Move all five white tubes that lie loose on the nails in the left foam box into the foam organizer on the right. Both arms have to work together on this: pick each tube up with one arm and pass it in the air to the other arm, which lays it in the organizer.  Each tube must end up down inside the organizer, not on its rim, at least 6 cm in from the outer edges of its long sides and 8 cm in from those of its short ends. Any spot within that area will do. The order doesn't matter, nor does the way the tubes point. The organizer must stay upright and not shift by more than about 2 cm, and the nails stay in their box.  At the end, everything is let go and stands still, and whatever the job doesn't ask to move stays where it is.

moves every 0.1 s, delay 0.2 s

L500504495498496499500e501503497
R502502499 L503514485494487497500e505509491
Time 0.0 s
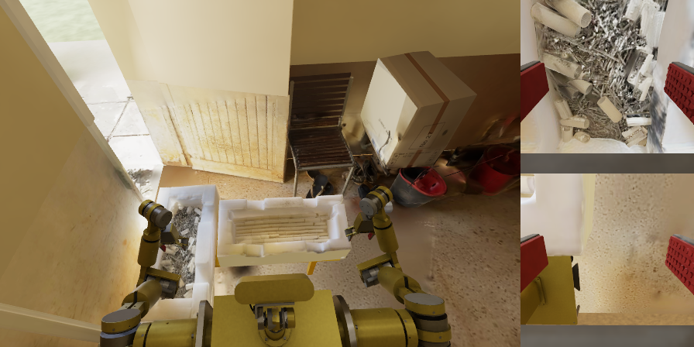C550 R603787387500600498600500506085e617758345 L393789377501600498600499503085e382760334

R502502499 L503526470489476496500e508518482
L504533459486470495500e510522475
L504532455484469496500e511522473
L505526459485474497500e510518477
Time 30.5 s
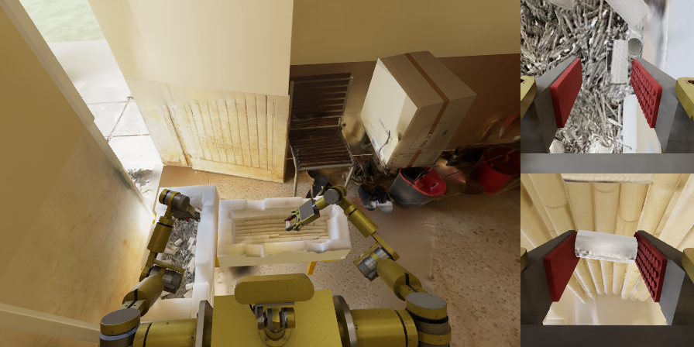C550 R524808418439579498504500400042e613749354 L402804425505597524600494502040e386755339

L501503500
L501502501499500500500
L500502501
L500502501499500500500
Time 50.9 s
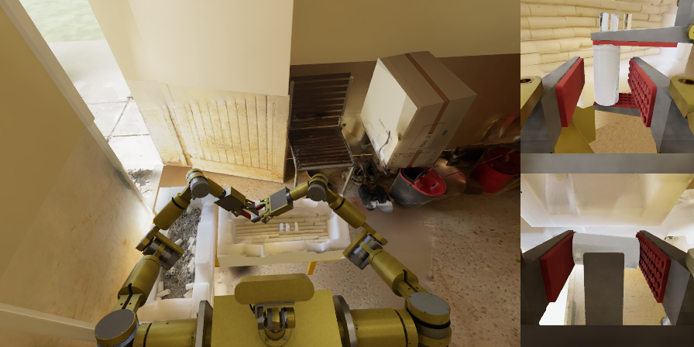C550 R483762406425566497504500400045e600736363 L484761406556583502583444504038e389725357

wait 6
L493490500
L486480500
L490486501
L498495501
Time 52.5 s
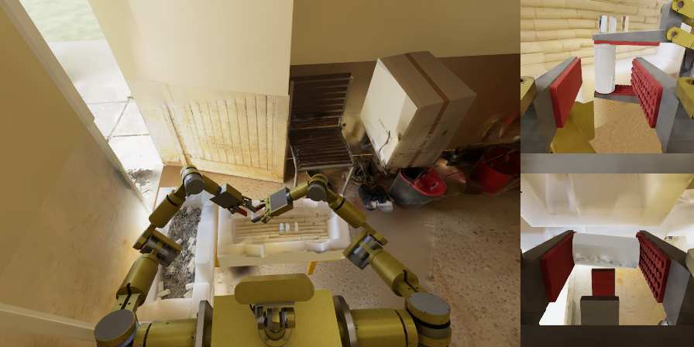C550 R483762406425566497504500400045e601736362 L481755406556583502583444504040e388722357

R553603525499501487490e513509495
R556596518499501488490e513509495
R542564509499500491490e509506497
R518526503499500496490e503502499
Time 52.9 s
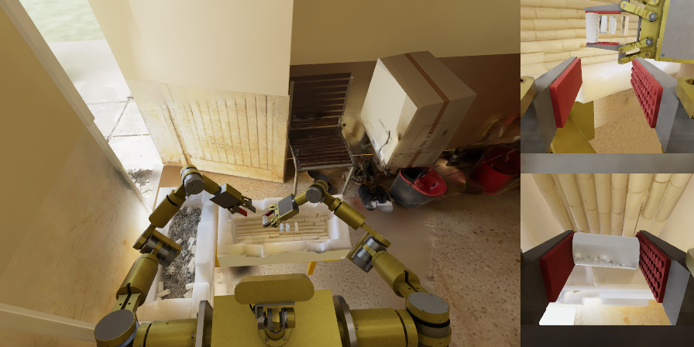C550 R498796416434575498504501400045e605738361 L481755406556583502583444504040e388722357

R503505501
hold
hold
hold
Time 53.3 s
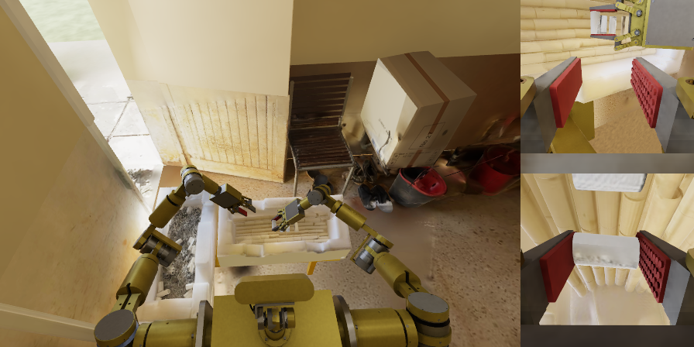C550 R507808418439579497504499400045e607740361 L481755406556583502583444504040e387722357

L497502505501499500500e499501499
L488506517504499502500e498502499
L475512532507499504500e498503499
L463518544509498506500e498505498
L450524551510498509500e497506498
L438529553510499511500e497506497
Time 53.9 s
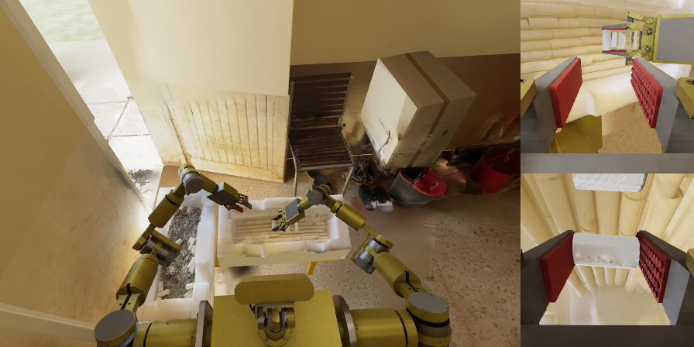C550 R507808418439579497504500400045e607740361 L473759415552585509585447501040e387723357

L428533549509499513500e496507497
L420536542507500516500e496507497
L415538533505501517500e497507497
L416537523502502517500e497507496
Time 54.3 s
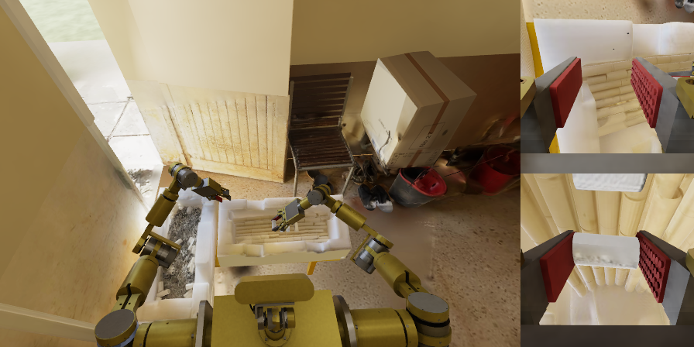C550 R506808418439579497504500400045e607740361 L444771436535591522593465495040e385726356

L420535513500503517500e497506497
L428530505499503515500e497506497
L441526499497503512500e497505497
L456519496497503509500e498503498
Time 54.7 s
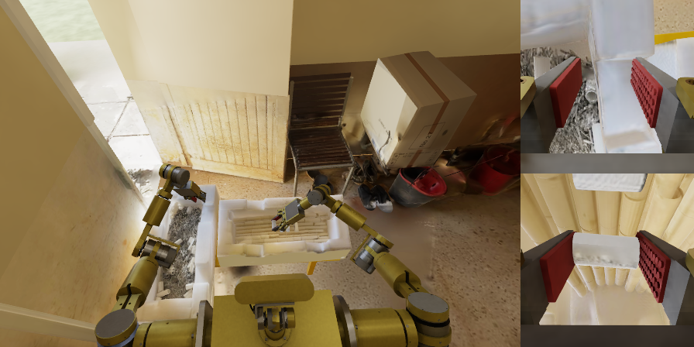C550 R507808418439579497504500400045e607740361 L409786443512597523599490490040e384729354

L475510497498502505500e499502499
L491504499e500501500
hold
hold
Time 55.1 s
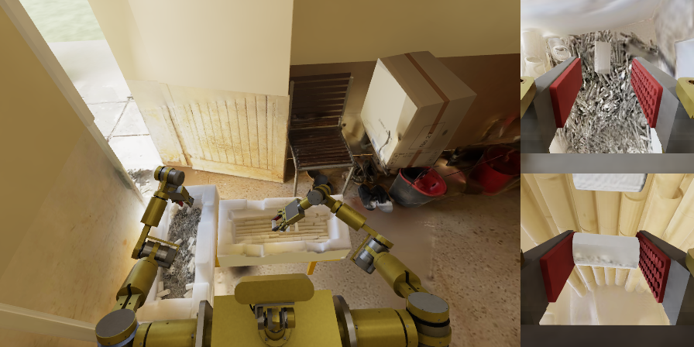C550 R507808418439579497504500400045e607740361 L393793441502598519599501487040e383731353

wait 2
L500511503501501500500e501504499
L499531509501503501500e503509497
L498536507501504501500e503509497
L499519502e501506498
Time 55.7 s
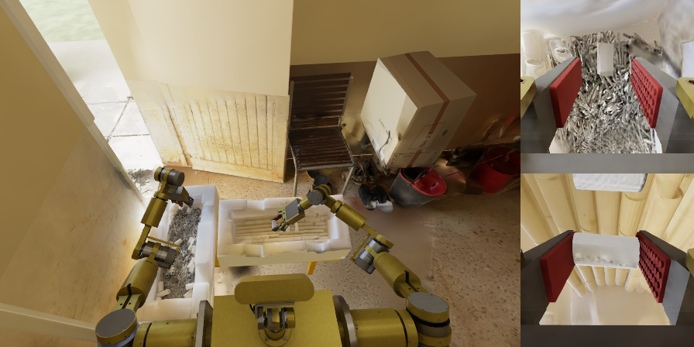C550 R506808418439579497504500400045e607740361 L392797442502598520599501485040e383731353

L500505500
hold
hold
hold
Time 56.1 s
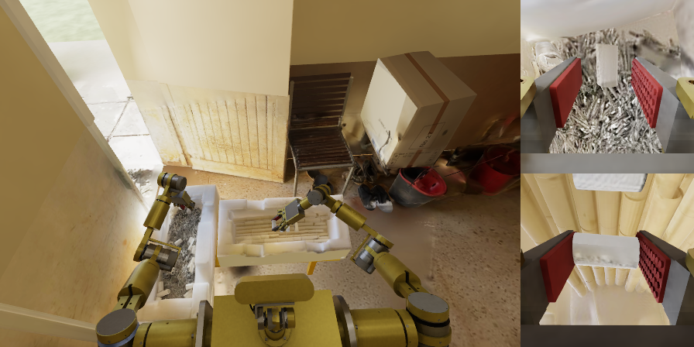C550 R506808418439579497504500400045e607740361 L392804443502598520598501483040e384734352

hold
R500502500 L500506500499499499500
R500504499 L500512500
R500505499 L501513501
R500506500 L501513501
R500506500 L500510501
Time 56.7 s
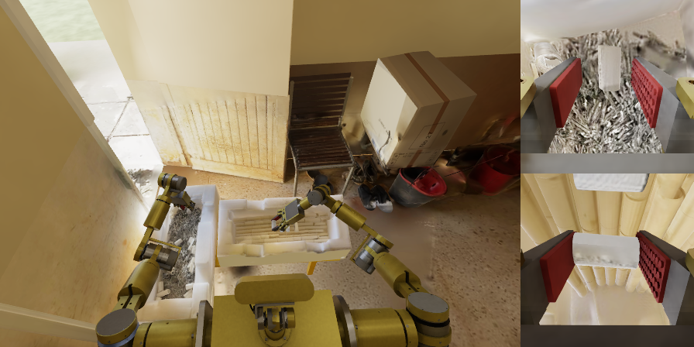C550 R506809418439579497504500400045e607740361 L392807444502598519599501484040e384734352

R500506500 L500507501
R500506500 L500503500499500500491
R500506499 L501500500499500500491
R500503499500500500515 L501498501500500500485
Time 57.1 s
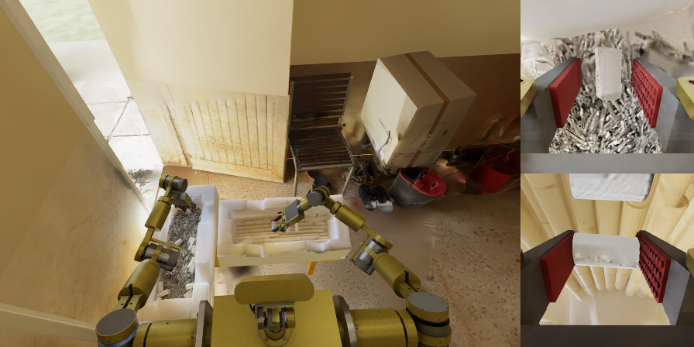C550 R506811418439579497504500400045e606741360 L392811444502598519599501484039e385734352

R500501500501500500515 L500499500500500500493
R500500500501500500513 L500500500500500500487
L500500500500500500492
L500499500500500500489
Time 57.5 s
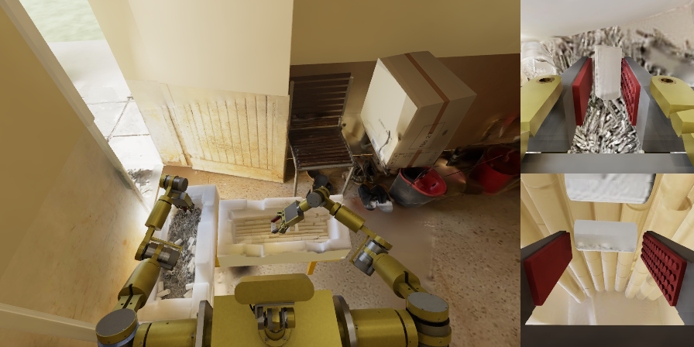C550 R505812418439579498504500400057e606741360 L392811444502598518599501484021e385733353

L500500500500500500490
L500500500500500500491
hold
hold
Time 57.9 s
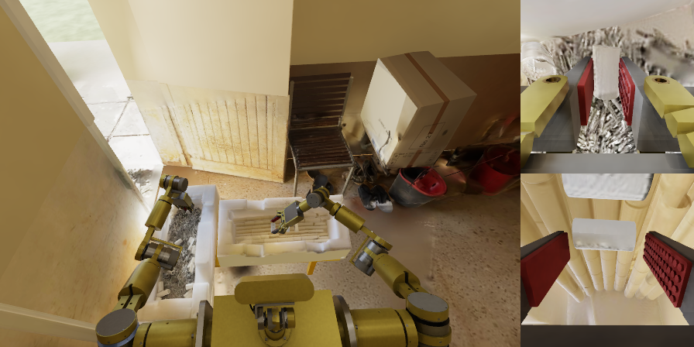C550 R505812418439579498505501400058e606741360 L392811444502598518599501484018e385733353

R505486500 L499486497
R510472500 L499473494
R496461496500500503500 L505461493499499496490
R480456492500500505500 L512454491498497492490
R474456490500500506524 L520453486498496488490
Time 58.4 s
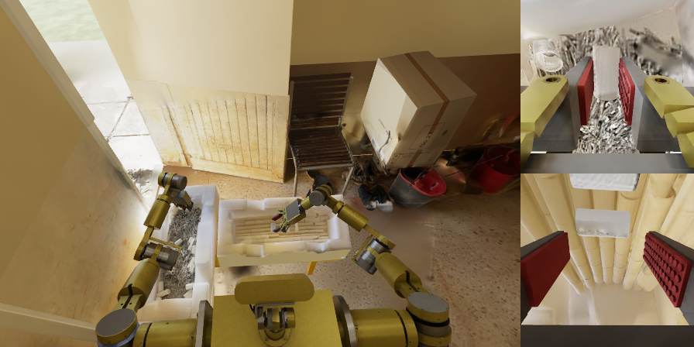C550 R507805417438579498504500400058e609740360 L393803442503598518599500483018e384733353

R473455489500500506524 L526457481497495484490
R473455489501500506519 L531462477495495482490
R472455489501499506505 L535465475495495482490
R473455488500499506500 L537467475496494482490
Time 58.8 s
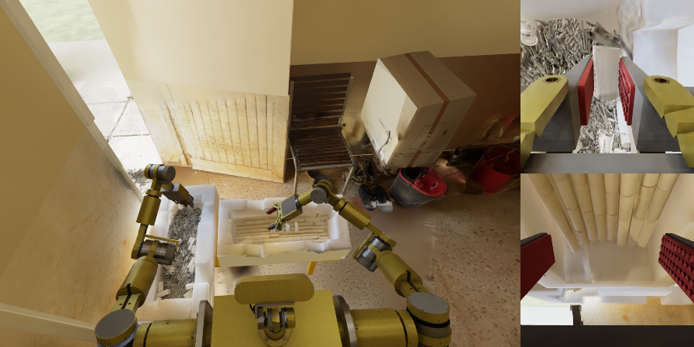C550 R496784412431573498503500400082e608737362 L404783434524596514597477492018e383730353

R473454489500500506500 L538468475496495482490
R477462491501500505500 L532474479496496485490
R482470492501499503500 L526479484497497488490
R491484496 L514489492499498494490
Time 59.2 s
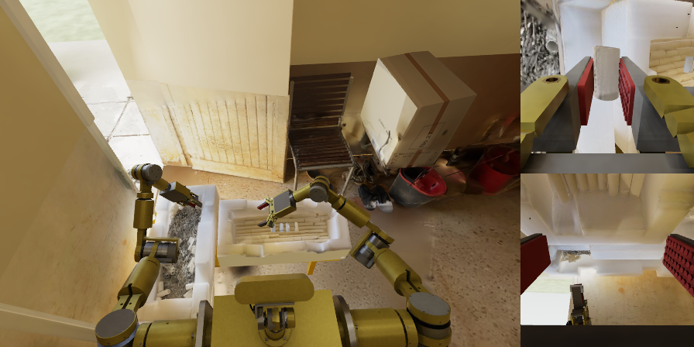C550 R486768407426567497504500400082e606734363 L417771426545589512589455500018e385733352

R497495499 L504497498
hold
hold
hold
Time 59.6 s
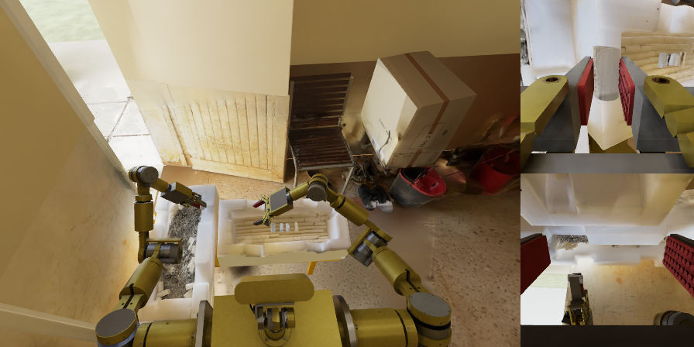C550 R483762406425566497505501400082e604732364 L423767423552585512585448502018e388735352

L503498502e499499501
L512494507502498501490e498498501
L524488510504497502490e497498501
L539485509505497502490e497497502
L552485503505498501490e497496503
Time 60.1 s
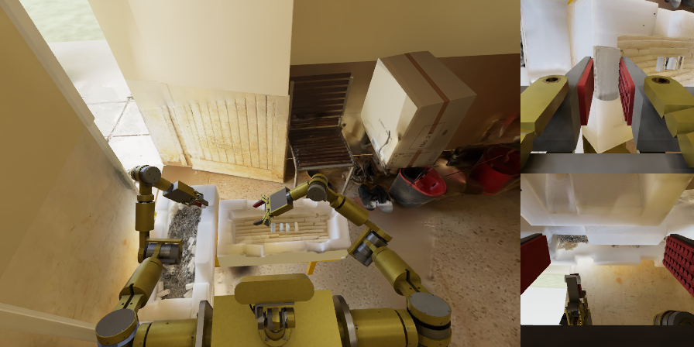C550 R483762406425566497505501400082e604732364 L427765425550585514586449504018e387735352

L564488492503500499490e497496503
L571494479e497495503
L571501467499502498490e498496503
L566507458496504497490e499497502
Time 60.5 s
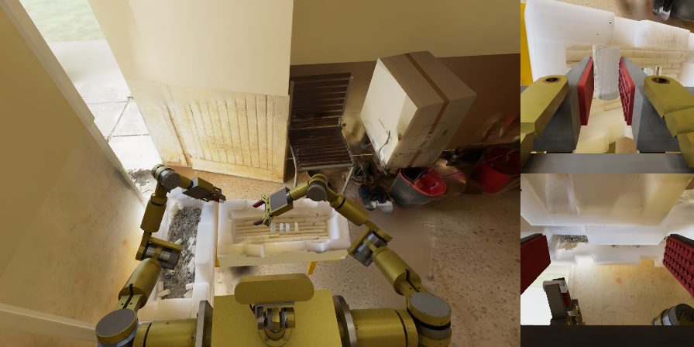C550 R483762406425566497505501400082e604732364 L451759425550584521585448504018e386733353

L556511454494504497490e500498502
L541510460495503499490e500499501
L522508474497502500490e500499501
L508503490e499500500
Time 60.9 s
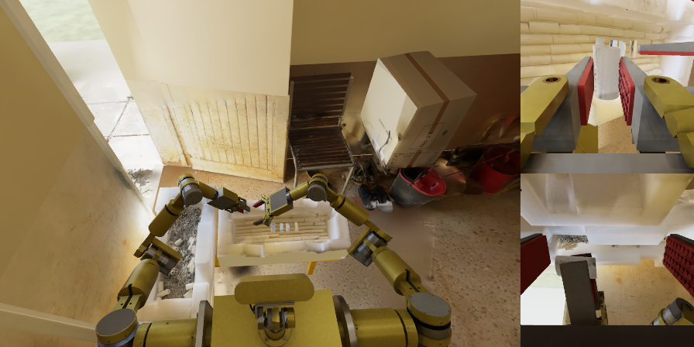C550 R483762406425566497505501400082e604732364 L478761410555583514583444504018e386732354

L501501498
hold
hold
hold
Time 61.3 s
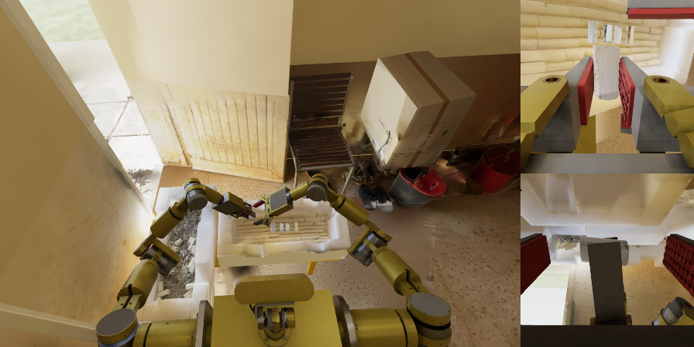C550 R483762406425566497505501400082e604732364 L482762406555583512583444504018e386731354

L503498500e500497501
L509496499e501491504
L510496499e501490504
L504498500e500495502
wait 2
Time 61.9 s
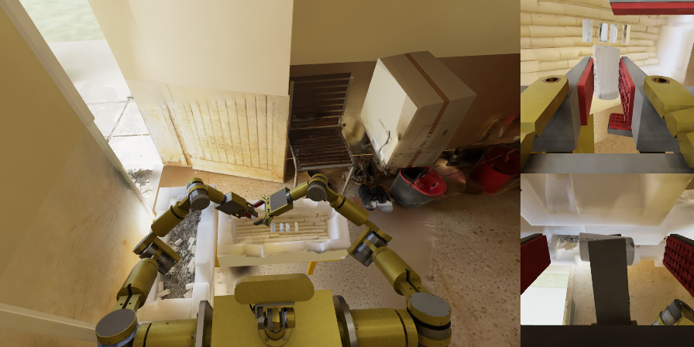C550 R483762406425566497505501400082e604732364 L485762405555583512583444504018e386729355

hold
hold
R500500500500500500460
R500500500500500501460
R500500500500500500460
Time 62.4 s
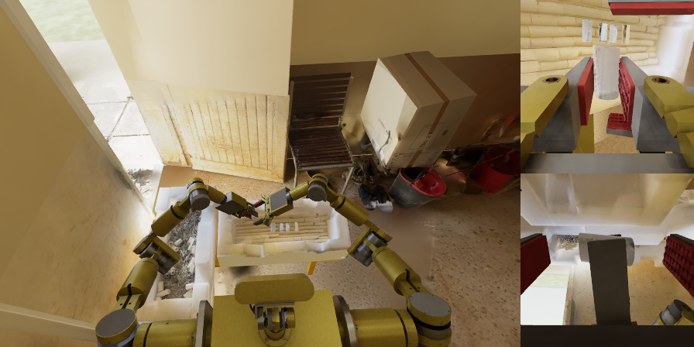C550 R483762406425566497505501400078e604732364 L485761405555583512583444504018e386729355

R500500500500501500472
R500500500500500500489
R500500500499500500489
R500500501500500500489
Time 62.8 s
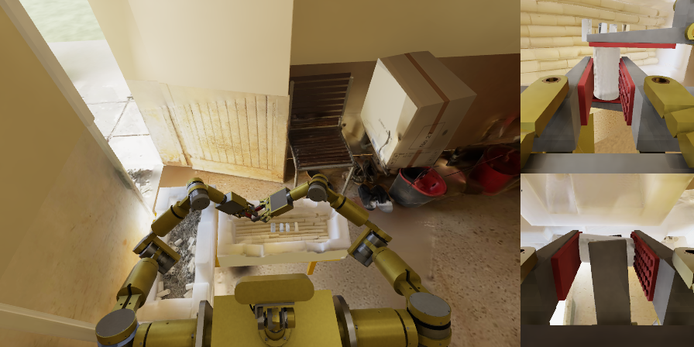C550 R483762405425566497504501400037e604732364 L485761405555583511583444504018e386729355

L500500500500500500534
L500500500500500500534
L500500500500500500529
L500500500500500500510
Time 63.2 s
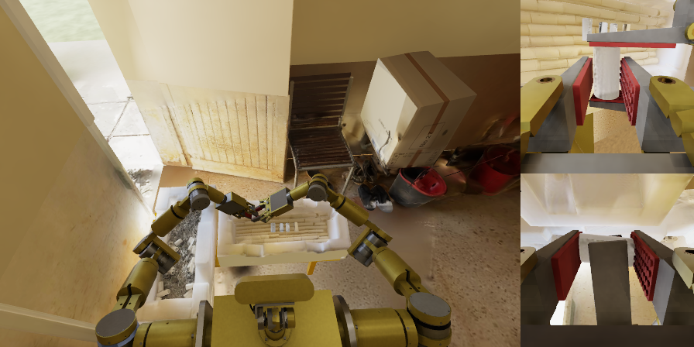C550 R483762405425566497504500400037e604732364 L485762405555583511583444504032e386729355

hold
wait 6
L493490498
L486480497
L491485500
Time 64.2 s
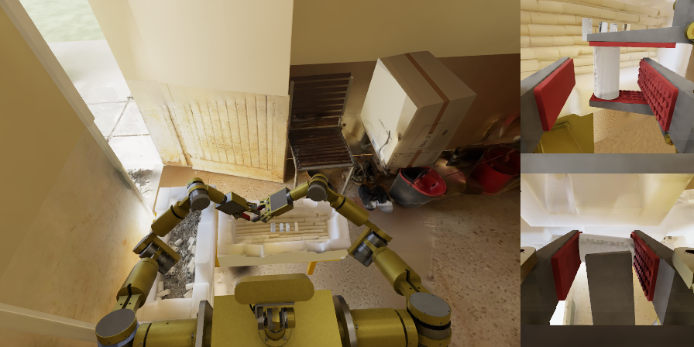C550 R483762405425566497504500400037e604732364 L484761405555583511583444504051e386728355

L498495501
hold
hold
R502509504e499503499
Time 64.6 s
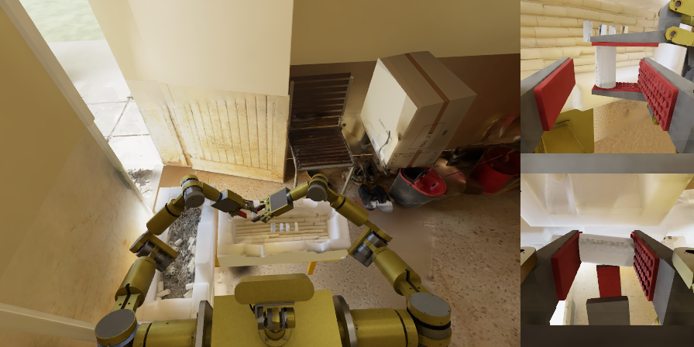C550 R483762405425566497504500400037e604733364 L481756405555582512583444504051e384726356

R508534515500501496490e496507497
R517564525500502492490e492511496
R524584525500501490490e490514494
R530590518499500489490e490514494
R529578508498500490490e491512494
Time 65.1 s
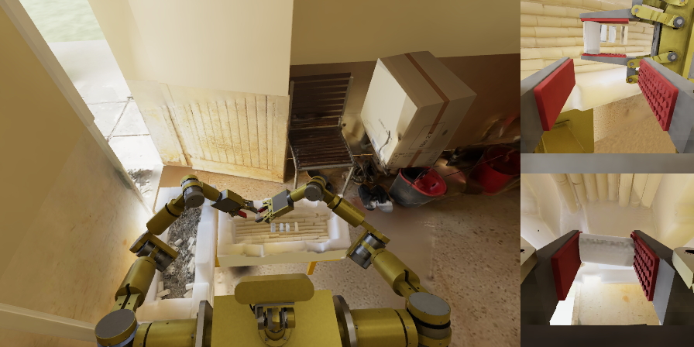C550 R488780414430571499503501400037e602735363 L481756405555582512583444504051e384726356

R520551502498500493490e494508496
R508520500e497503498
R501504500
hold
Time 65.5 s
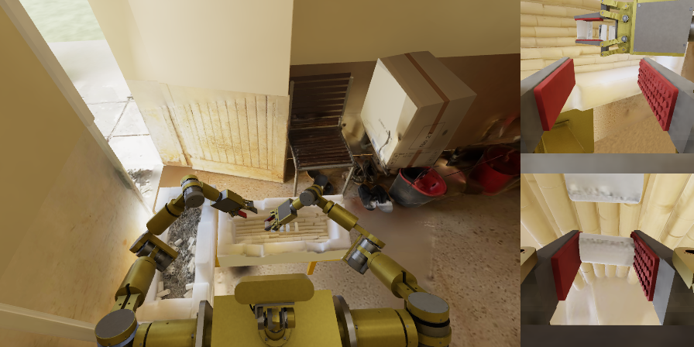C550 R498808417439579497503499400037e599739361 L481756405555582512583444504051e384726356

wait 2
R500505500501499500490
R500510500
R500511499
R500510499
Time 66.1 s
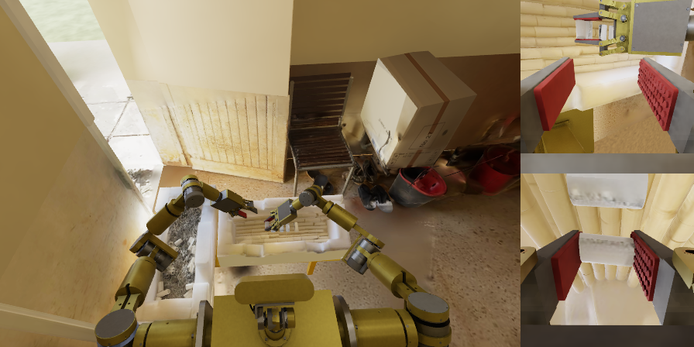C550 R498809418439579498504500400037e598740361 L481756405555582512583444504051e384726356

R501505500500500501515
R500501500500500501515
R500500500500500500513
hold
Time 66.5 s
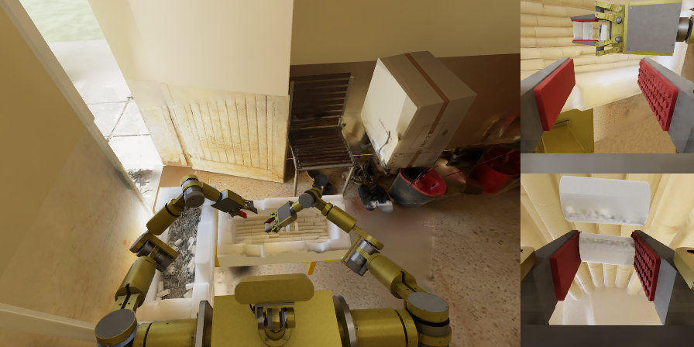C550 R497812417439579498505500400043e598741360 L481756405555582512583444504051e384726356

hold
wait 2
R505486500
R510472500
R515459501
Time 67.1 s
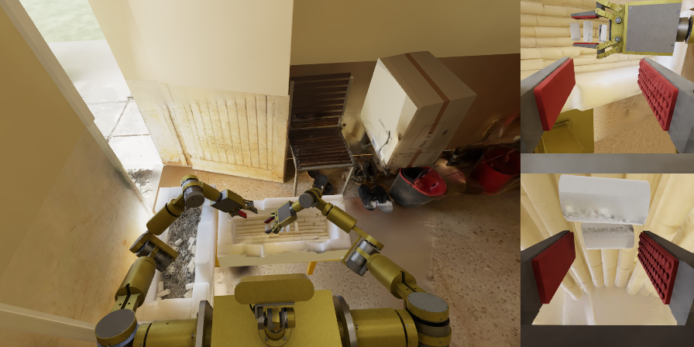C550 R497811417439579497505500400050e599741360 L481756405555582512583444504051e384726356

R517450501
R518447502
R519447502
R516456502
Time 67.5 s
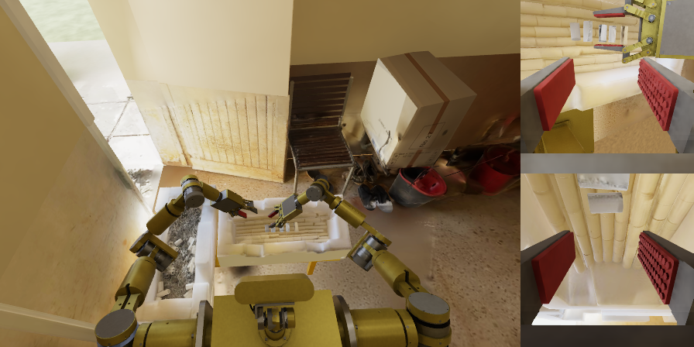C550 R504791417439579497505500400050e606735363 L481756405555582512583444504051e384726356

R512465501
R506481500
R502495501
hold
